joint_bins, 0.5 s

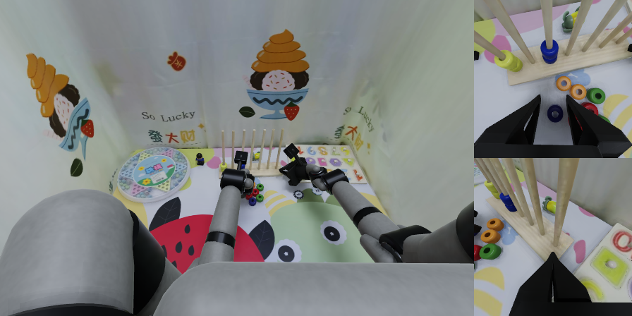R joints -9 13 -11 -67 -7 9 -39, 618 -114 23, 55 58 -60, 72 -69 0, 0. L joints 13 -9 -14 -100 -16 58 -1, 548 56 28, 57 -9 -81, -17 -98 -2, 45. Torso joints 690. Base. Camera 64 58 674, 69 1 -72, 1 -100 0

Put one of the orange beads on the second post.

128 128 128 128 128 128 128 0 127 124 129 138 128 123 128 129 128 128 128 128
